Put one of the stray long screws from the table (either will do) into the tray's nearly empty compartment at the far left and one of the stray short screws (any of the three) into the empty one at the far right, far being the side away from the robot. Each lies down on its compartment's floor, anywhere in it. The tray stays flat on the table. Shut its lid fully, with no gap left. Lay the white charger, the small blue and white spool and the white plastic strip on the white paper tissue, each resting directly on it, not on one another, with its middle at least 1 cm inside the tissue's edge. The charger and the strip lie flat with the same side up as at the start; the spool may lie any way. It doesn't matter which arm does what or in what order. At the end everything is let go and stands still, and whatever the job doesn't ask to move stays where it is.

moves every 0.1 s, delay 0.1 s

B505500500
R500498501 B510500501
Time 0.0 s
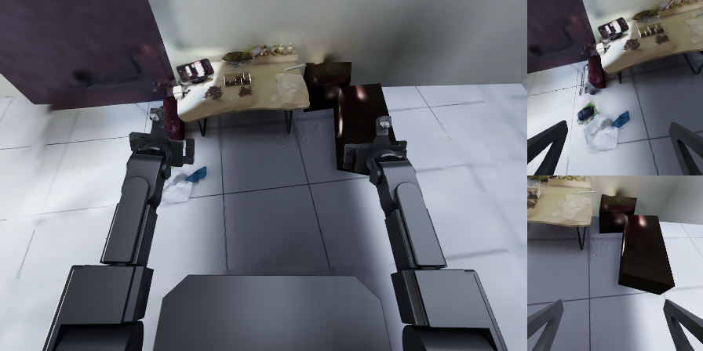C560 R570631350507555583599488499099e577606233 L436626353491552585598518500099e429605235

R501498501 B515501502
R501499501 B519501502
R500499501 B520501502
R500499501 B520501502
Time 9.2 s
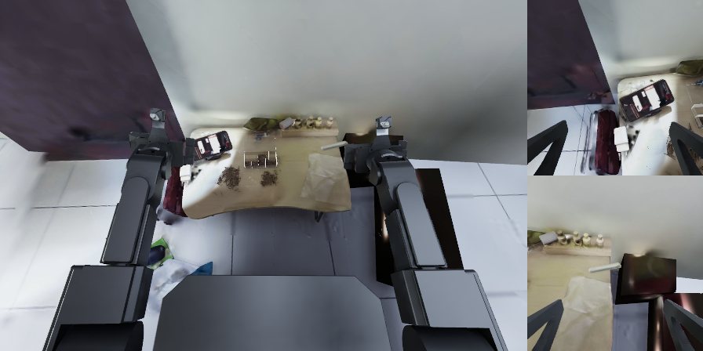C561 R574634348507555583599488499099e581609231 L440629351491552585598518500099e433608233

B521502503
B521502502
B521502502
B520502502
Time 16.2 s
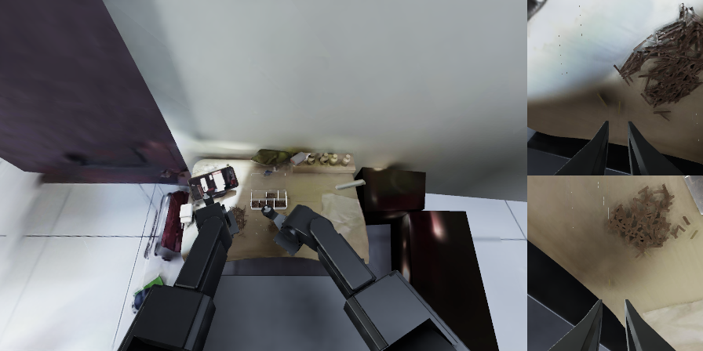C560 R522677292499600500563501577021e570609232 L471679296500600499592500539018e453610225

R495505501 L498500501e488499505
R495502502 L495499501
R496500503
R496498504
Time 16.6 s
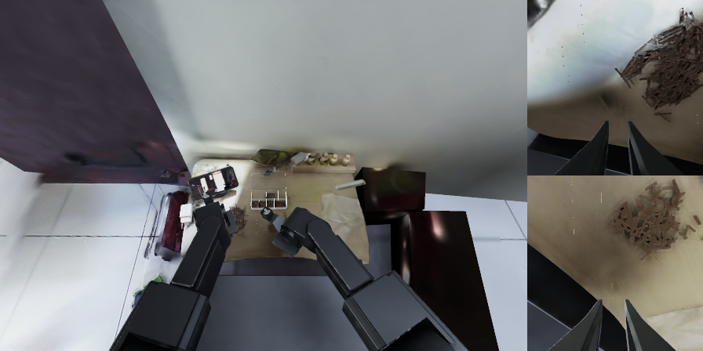C560 R522679291500600499563501577021e569609233 L470679296500600500593500538018e450610226

R496498504 L502499500
R496498503 L502499500
L502499500
hold
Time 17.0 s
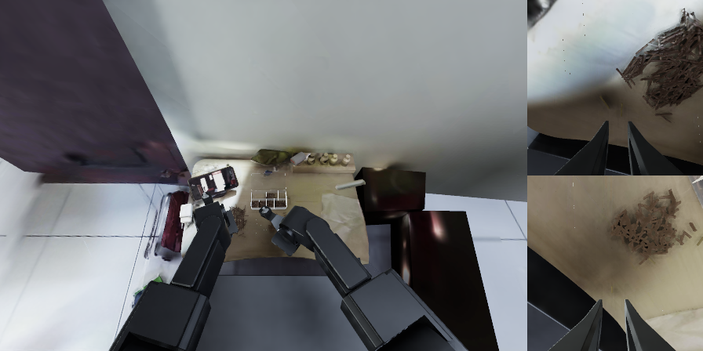C560 R520679292499600500563500578021e569609233 L470679296500600499592501538018e450610226

hold
hold
hold
hold
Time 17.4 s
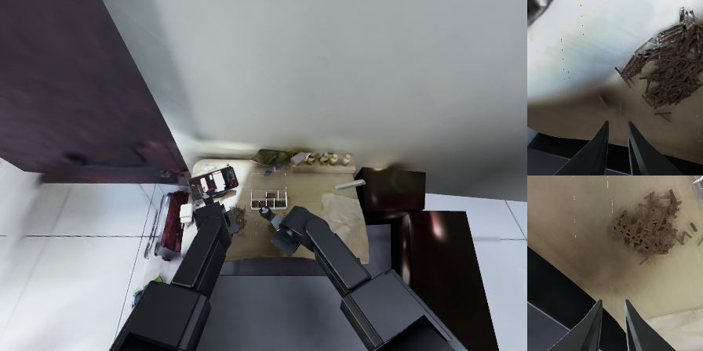C560 R520679292499600500563500578021e569609233 L471679296500600499592500538018e450610226

hold
R501506499 L501506501
R501511498500501500500 L501511501500501500500
R502513495 L502515498498502500500
R501508496 L502512495
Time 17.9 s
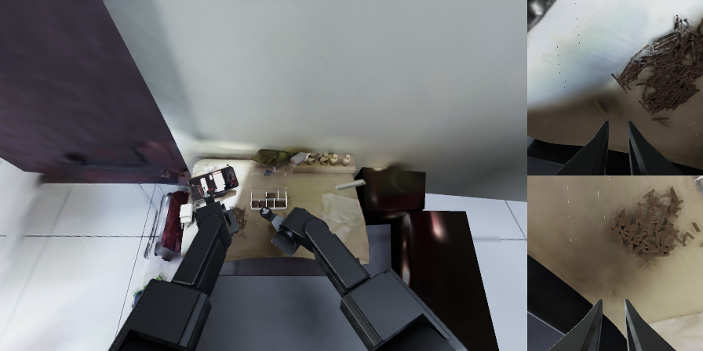C560 R521681292499600501564500577021e569609234 L471681297500600502593499537018e450610227

R500506497 L502511494
R499506499 L502510496499501500500e495499504
R500507498499501500500 L502511496e495499505
R501506498 L498510497499503501500
